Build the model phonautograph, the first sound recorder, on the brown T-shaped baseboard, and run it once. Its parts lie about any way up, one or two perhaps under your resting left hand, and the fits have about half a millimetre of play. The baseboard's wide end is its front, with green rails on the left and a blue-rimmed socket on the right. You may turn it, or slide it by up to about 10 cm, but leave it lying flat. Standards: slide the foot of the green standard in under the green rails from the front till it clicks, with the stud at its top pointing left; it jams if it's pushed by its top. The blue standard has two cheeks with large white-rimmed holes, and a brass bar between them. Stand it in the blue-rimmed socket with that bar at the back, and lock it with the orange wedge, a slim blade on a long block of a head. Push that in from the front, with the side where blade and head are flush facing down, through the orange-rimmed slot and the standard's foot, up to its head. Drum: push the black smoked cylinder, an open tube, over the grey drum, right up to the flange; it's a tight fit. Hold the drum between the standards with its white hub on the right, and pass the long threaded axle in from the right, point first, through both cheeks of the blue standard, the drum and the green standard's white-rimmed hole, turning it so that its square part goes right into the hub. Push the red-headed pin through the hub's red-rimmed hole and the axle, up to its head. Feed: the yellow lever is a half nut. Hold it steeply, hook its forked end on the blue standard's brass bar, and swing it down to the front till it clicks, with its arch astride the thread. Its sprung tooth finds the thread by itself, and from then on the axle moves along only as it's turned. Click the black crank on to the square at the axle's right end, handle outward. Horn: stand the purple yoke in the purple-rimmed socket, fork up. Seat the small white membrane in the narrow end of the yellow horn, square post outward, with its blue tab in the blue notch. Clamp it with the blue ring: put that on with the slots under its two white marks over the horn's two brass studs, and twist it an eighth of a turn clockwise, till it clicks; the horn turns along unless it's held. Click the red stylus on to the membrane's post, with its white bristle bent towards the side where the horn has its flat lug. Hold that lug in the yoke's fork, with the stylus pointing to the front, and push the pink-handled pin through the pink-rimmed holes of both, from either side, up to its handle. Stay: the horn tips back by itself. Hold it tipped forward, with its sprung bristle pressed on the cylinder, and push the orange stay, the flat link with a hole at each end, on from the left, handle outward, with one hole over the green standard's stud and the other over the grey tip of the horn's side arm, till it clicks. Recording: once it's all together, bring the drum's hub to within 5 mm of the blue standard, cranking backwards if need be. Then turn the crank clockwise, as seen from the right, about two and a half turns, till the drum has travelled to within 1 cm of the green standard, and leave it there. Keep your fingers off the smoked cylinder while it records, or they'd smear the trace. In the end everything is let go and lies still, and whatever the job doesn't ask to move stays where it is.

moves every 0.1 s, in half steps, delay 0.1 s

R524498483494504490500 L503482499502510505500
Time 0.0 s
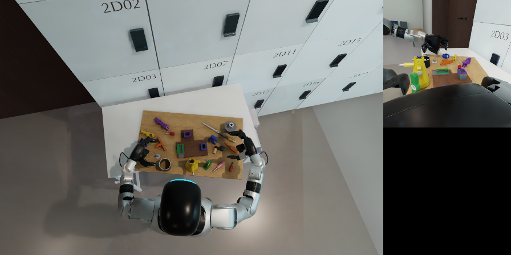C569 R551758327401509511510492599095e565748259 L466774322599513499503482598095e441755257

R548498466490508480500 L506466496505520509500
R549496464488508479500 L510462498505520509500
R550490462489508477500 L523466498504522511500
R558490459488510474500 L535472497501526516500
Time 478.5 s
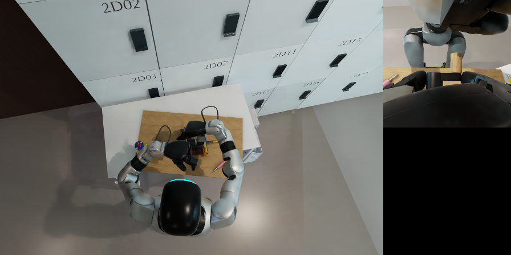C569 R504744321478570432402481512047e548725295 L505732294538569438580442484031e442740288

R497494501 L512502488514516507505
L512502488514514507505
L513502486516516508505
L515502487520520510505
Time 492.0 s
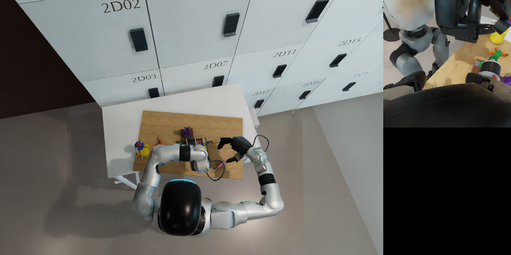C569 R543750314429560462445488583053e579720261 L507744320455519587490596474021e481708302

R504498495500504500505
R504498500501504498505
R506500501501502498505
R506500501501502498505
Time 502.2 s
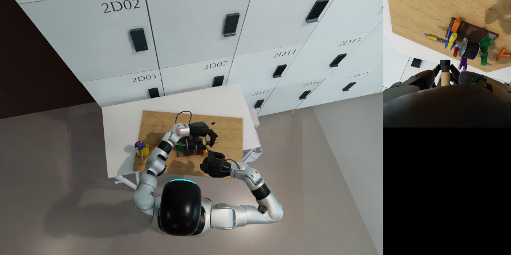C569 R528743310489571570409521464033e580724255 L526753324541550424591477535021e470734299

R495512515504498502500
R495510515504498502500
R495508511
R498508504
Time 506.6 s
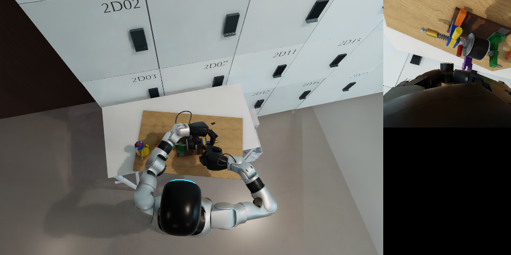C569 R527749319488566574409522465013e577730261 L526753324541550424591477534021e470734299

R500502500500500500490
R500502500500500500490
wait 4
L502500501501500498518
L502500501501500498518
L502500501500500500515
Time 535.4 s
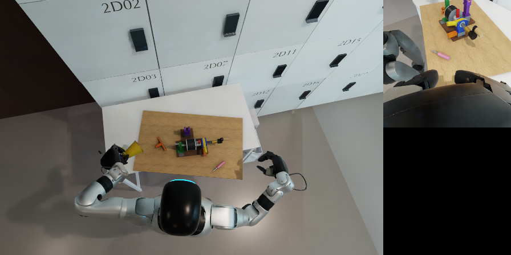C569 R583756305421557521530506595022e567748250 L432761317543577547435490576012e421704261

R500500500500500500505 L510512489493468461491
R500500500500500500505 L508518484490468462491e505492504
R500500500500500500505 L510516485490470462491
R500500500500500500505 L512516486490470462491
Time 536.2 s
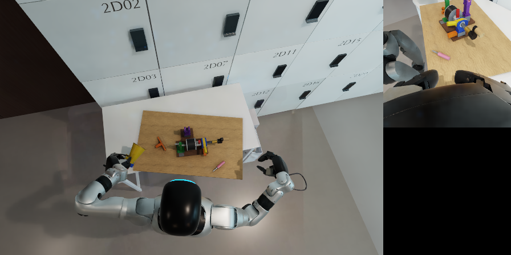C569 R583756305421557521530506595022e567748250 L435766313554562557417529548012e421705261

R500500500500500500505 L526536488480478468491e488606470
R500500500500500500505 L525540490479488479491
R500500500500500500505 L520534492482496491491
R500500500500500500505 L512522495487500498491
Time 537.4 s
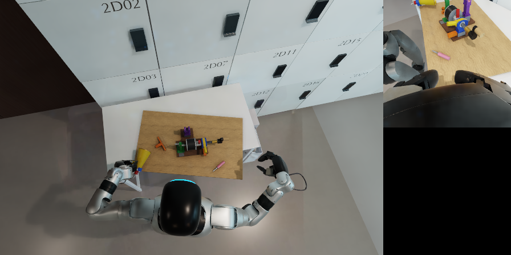C569 R583756305421557521530506595022e567748250 L440779311557560556418549531012e421730257

R500500500500500500505 L507510499
R500500500500500500505 L507504499
R500500500500500500505 L509498500
R500500500500500500505 L509498500
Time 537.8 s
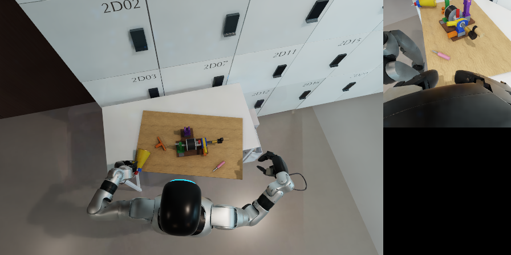C569 R583756305421557521530506595022e567748250 L440781311557560556418549531012e421731257

R500500500500500500505 L509498500
R500500500500500500505 L509498500
R500500500500500500505 L509498500
R500500500500500500505 L507498499
R500500500500500500505 L504498500
R500500500500500500505
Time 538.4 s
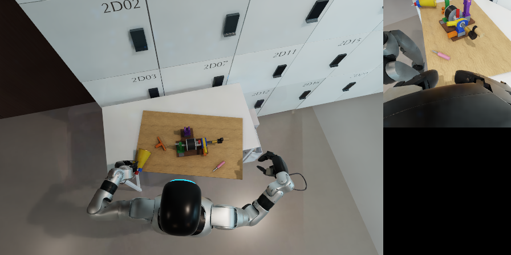C569 R583756305421557521530506595022e567748250 L441780311558560556419549531012e421731257

R500500500500500500505
R500500500500500500505
R500500500500500500505
R500500500500500500505 L500506500
R500500500500500500505 L500512500
R500500500500500500505 L499516502
R500500500500500500505 L495512502
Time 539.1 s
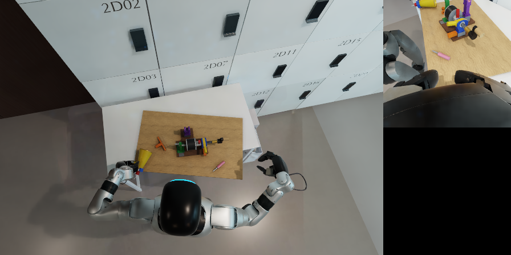C569 R583756305421557521530506595022e567748250 L442781311559558556420551532012e422731257

R500500500500500500505 L500500500500500500491
R500500500500500500505 L500500500
R500500500500500500505
R500500500500500500505
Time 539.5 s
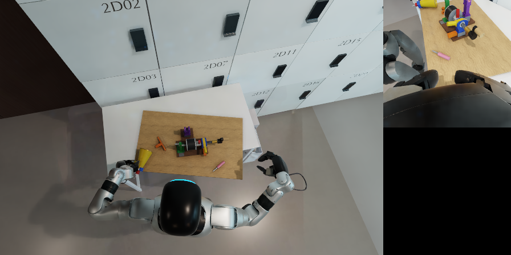C569 R583756305421557521530506595022e567748250 L442781312559558556420551532012e422732257

R500500500500500500505
R500500500500500500505
R500500500500500500505
R500500500500500500505
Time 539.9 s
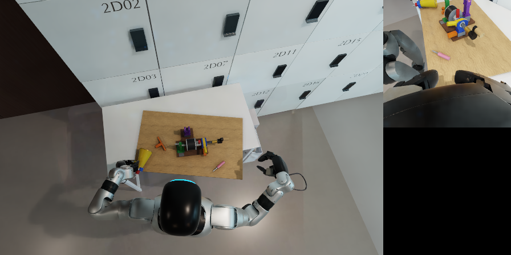C569 R583756305421557521530506595022e567748250 L442781312559558556420550532012e422732257

R500500500500500500505 L500500500500500500518
R500500500500500500505 L500502500500500500518
R500500500500500500505 L500500500500500500515
R500500500500500500505 L500500500500500500510
R500500500500500500505 L500500500500500500508
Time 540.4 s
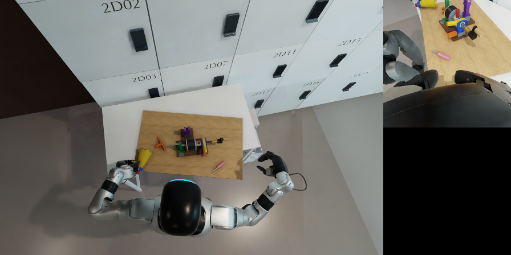C569 R583756305421557521530506595022e567748250 L442781312559558556420550532018e422732258

R500500500500500500505 L500500500500500500507
R500500500500500500505 L500500500500500500506
R500500500500500500505 L500500500502500501506
R500500500500500500505 L500500500500500500506
R500500500500500500505 L500500500500500500505
R500500500500500500505 L500500500500500500505
R500500500500500500505 L500500500500500500505
R500500500500500500505 L500500500500500500505
R500500500500500500505 L486488487500500500505
R500500500500500500505 L475476474500500500505
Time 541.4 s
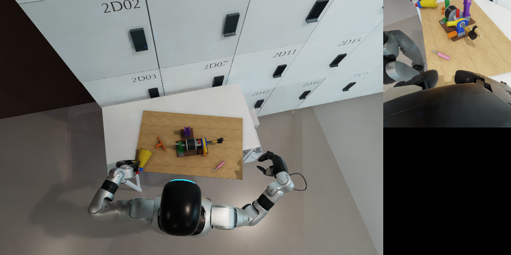C569 R583756305421557521530506595022e567748250 L441781311559558556420550532021e422731257

R500500500500500500505 L467460477505502503505
R500500500500500500505 L470448494513504502505
R500500500500500500505 L476444504515514510505
R500500500500500500505 L481444511516524517505e497470483
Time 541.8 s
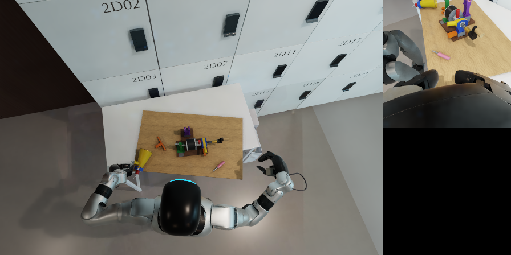C569 R583756305421557521530506595022e567748250 L436776306558560555419549533021e419723252

R500500500500500500505 L489452513515534525505e497482492
R500500500500500500505 L493464510511536528505
R500500500500500500505 L496476507507538530505
R500500500500500500505 L498480508506538529505
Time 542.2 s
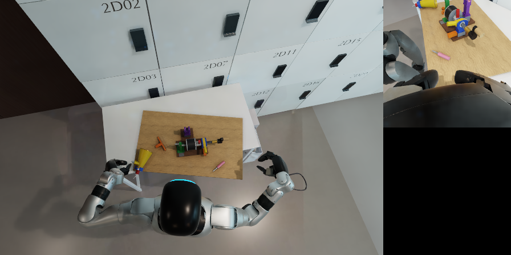C569 R583756305421557521530506595022e567748250 L434769307560564548422536551021e419719251

R500500500500500500505 L501486507506536529505
R500500500500500500505 L501488507506536529505
R500500500500500500505 L504492506506536529506
R500500500500500500505 L504496506504536529506
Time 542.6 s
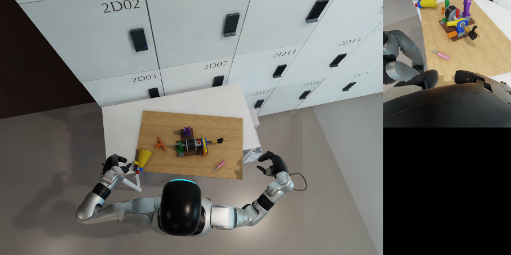C569 R583756305421557521530506595022e567748250 L435767308558572537430521568021e419715253

R500500500500500500505 L505496509504536529506
R500500500500500500505 L505496509506536529505
R500500500500500500505 L506496510506536529505
R500500500500500500505 L506498510506536529505
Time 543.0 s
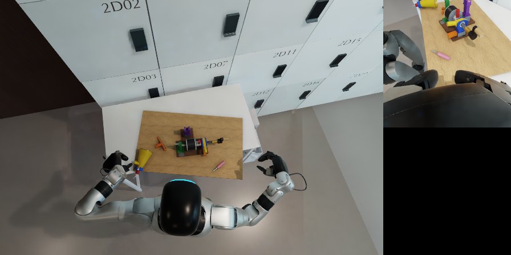C569 R583756305421557521530506595022e567748250 L436766309552581526444509583021e419711256

R500500500500500500505 L506498510506536529505
R500500500500500500505 L505500507506536529505
R500500500500500500505 L506500505504536529506
L507502504504536529506
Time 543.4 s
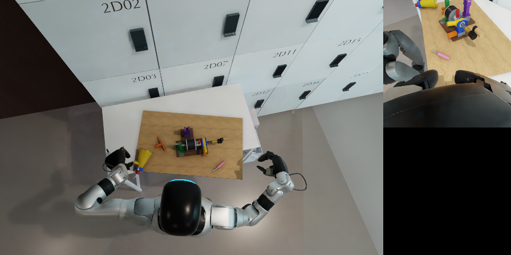C569 R583756305421557521530506595022e567748250 L438765311543588519463498593021e419708259

L504504502505536531505
L502504501504536533505
L504504502505536531505
L504504502505536531505
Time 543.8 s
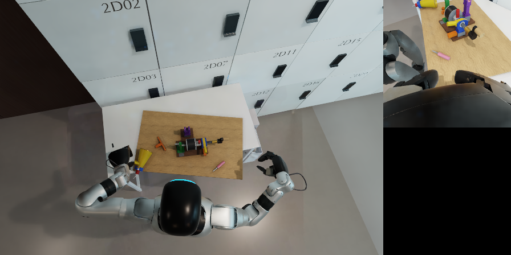C569 R583756305421557521530506595022e567748250 L439765312532594514485491598022e420708261

L503506499506536529505
L505504498507538530505
L506510496506538529505
L506512496507540528505
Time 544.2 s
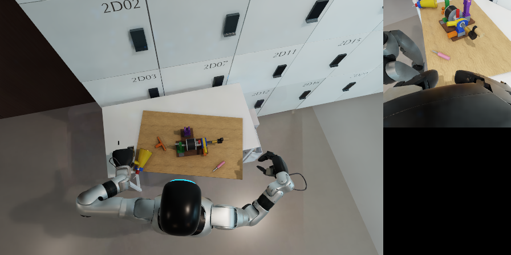C569 R583756305421557521530506595022e567748250 L440766311518598511508488599022e419709261

L504516497506530521505
L501518498504520515505
L498516499504512511505
L497516501504512511505
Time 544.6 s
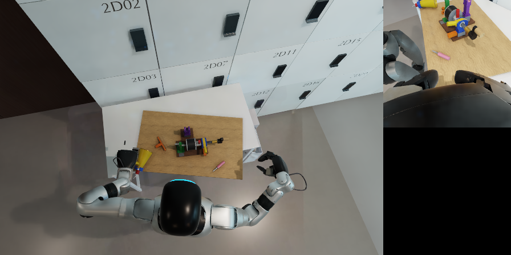C569 R583756305421557521530506595022e567748250 L441769311510599511525487596022e419711261

L496516500504510511505
L498514499503510508505
L498508499502506505505
L499502502501504503505
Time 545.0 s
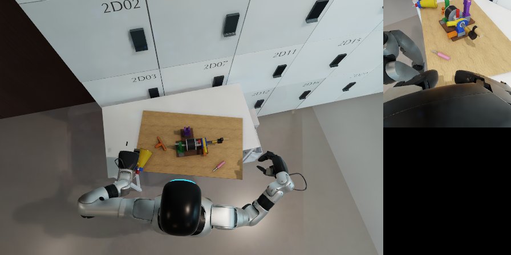C569 R583756305421557521530506595022e567748250 L441772310506599512531487594022e419714261

L499500502501502503505
L499500502501502503505
L498498504501500503505
L498498504502500501505
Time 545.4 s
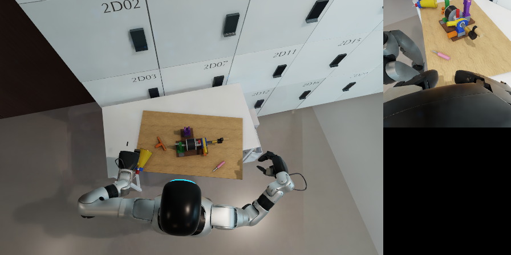C569 R583756305421557521530506595022e567748250 L441772310506599511532488594022e419714261

L497498501502500501505
L499500502502500501505
L499500502500500500505
L499500502500500500505
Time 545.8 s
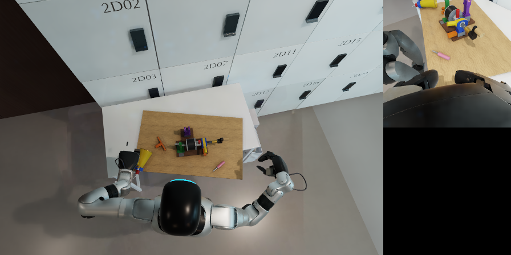C569 R583756305421557521530506595022e567748250 L441772311506599512532487594022e419714261

L498500499499500502505
L500500500500500500505
L500500500500500500505
L500500500500500500505
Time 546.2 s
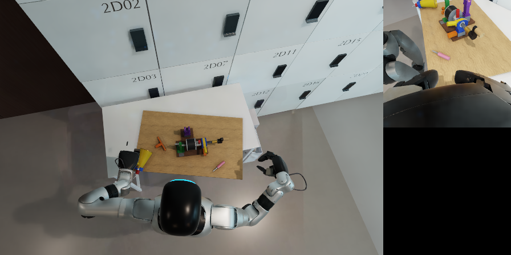C569 R583756305421557521530506595022e567748250 L441772311505599512532487594022e419715261

L500500500500500500505
L500512500500500500505
L501520503500502500505
L499526502500502500505
L500518500499502502505
L500516500499502502505
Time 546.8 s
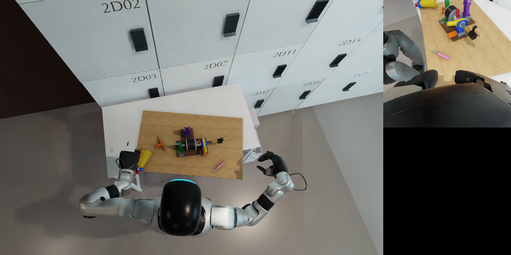C569 R583756305421557521530506595022e567748250 L441775311505599512532487594022e419717260

L500514500500502500505
L498518499500500500505
L502518501500500500505
L502520501500502500505
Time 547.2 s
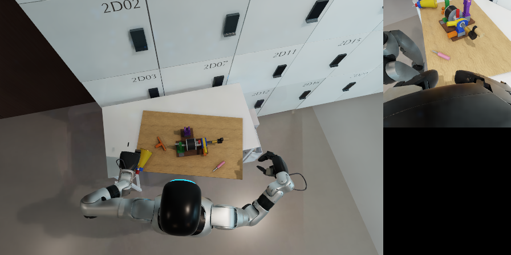C569 R583756305421557521530506595022e567748250 L441777311505599512533487594022e419719260

L500512500499502502505
L500508500498500499505
L502502501500500500505
L503502499498500499505
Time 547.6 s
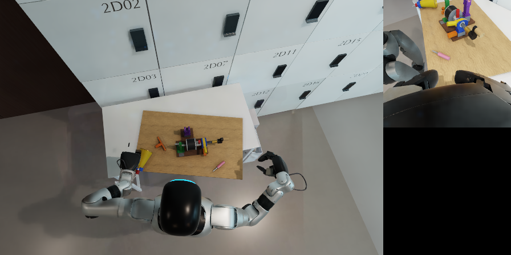C569 R583756305421557521530506595022e567748250 L441779311505599512533487593022e419721260

L503502499498500499505
L503500499500500500505
L503500499500500500477
L500500500500500500477
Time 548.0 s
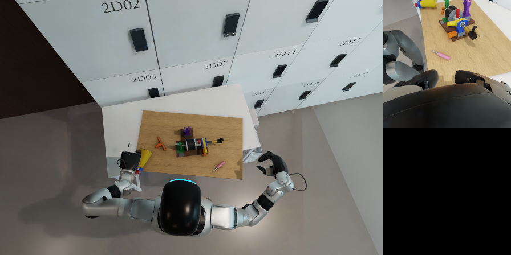C569 R583756305421557521530506595022e567748250 L441779311505599512533487594020e419721261

L503500499501500498486
L502500501501500498491
L502500501501500498491
L502500501500500500491
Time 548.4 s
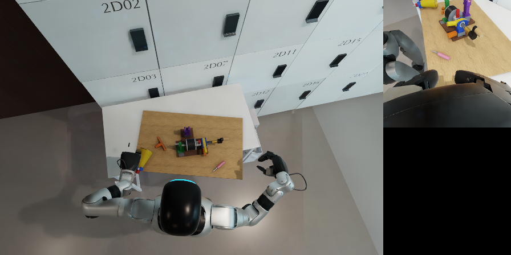C569 R583756305421557521530506595022e567748250 L441779311504599512533487594012e419721260

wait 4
R487512505503488490500
R471526510505476480500
R458534513507466472500
R453534515509464469500
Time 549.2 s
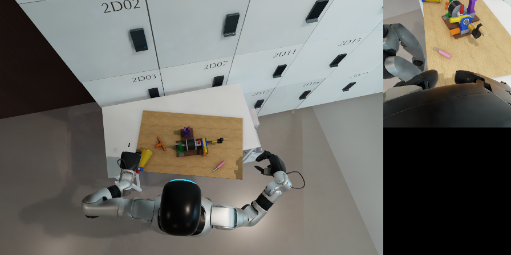C569 R581759306423562516522502597022e566749250 L441779311505599512533487594012e420722261

R455534516509464469505
R455536516509464469505
R455536514509464469505
R454538513510464471505
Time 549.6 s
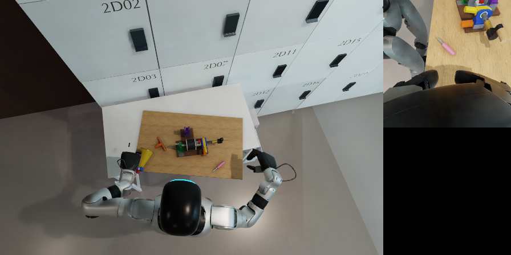C569 R573765308433574505501495600022e564751249 L441779311504599512533487594012e420722261

R454536513510464471505
R454536513510464471505
R454538513508464470505
R454540513508464470505
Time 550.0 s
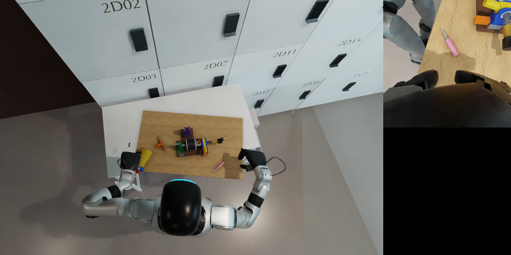C569 R566771310447585497479491597022e563752249 L441779311504599512533487594012e420722261

R454540513508464470505
R453538515508464470505
R468524511505476480505
R472522511506480483505
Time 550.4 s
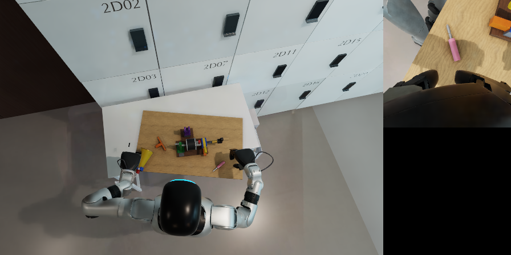C569 R558777312464593491458492590022e562753250 L441779311504599512533487594012e420722261

R472520511505480485505
R471522510505478485505
R479514507505486489505
R481512506504488491505
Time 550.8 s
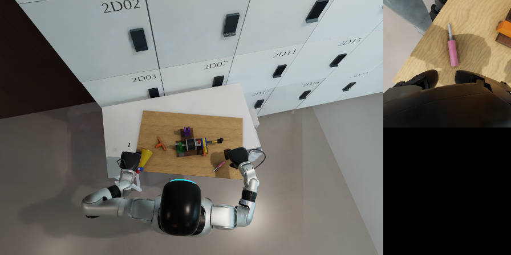C569 R555781313474596490447495585022e561753251 L441779311504599512533487594012e420722261

R481510506504490493505
R480510508504488491505
R482508509504490491505
R482508509504488491505
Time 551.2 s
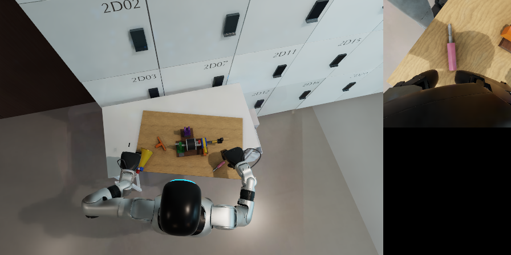C569 R552783314480598490442497581022e561753251 L441779311504599512533487594012e420722261

R482508509504488493505
R486506506504492495505
R491502505503496499505
R494500504502498501505
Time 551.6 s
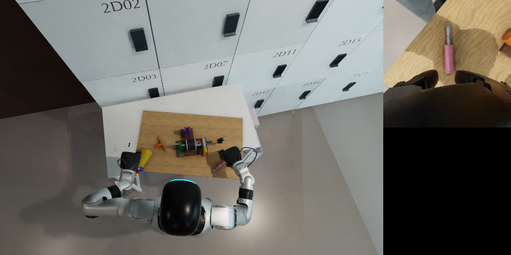C569 R550784314485598490437498578022e560753252 L441779311504599512533487594012e420722261

R494498504502498501505
R496498505502500501505
R496498505502500501505
R496498505502500501505
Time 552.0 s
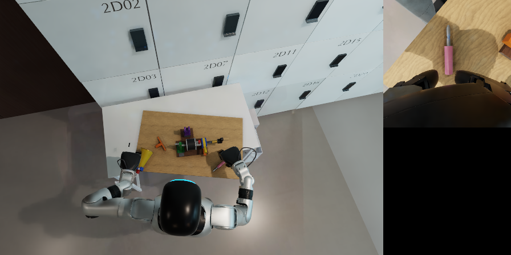C569 R550785314485598491437498577022e560754252 L441779311504599512533487594012e420722261

R496498503502500501505
R499498502500500500505
R499498502500500500505
R500500500500500500505
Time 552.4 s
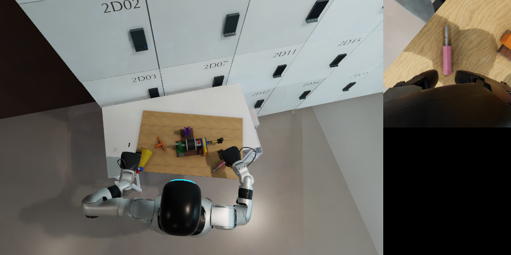C569 R550784315485598491437497577022e560754252 L441779311504599512533487594012e420722261

R500500500500500500505
R500500500500500500505
R499512497500500500505
R497522496500500500505
R497528496498500499505
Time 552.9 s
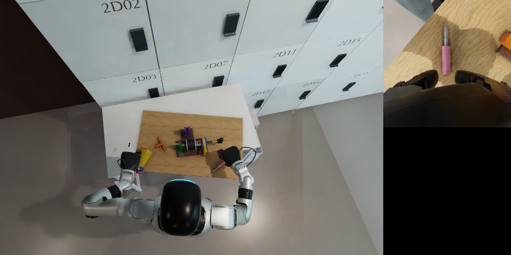C569 R549785315485598492437497577022e560754252 L441779311504599512533487594012e420722261

R497520496498500499505
R497518496498498499505
R497516496500498500505
R498520495499500502505
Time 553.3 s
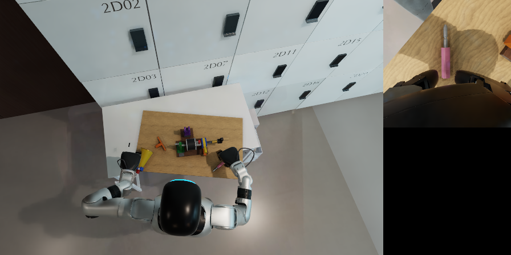C569 R549788315485599491436497577022e559754252 L441779311504599512533487594012e420722261

R497520496499500502505
R497522496498500499505
R497516496498498499505
R499508497500498500505
